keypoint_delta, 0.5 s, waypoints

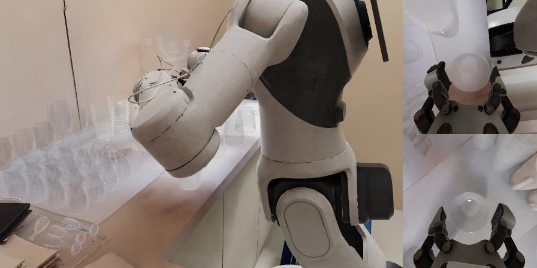R -151 425 1368, -60 74 -31, -45 0 89, 108. L -35 428 938, 27 87 42, 83 1 -55, 93. Camera 509, 0 35 94, 100 1 0

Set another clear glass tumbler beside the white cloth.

R504472500503499496499500504 L500448502473501520522502482
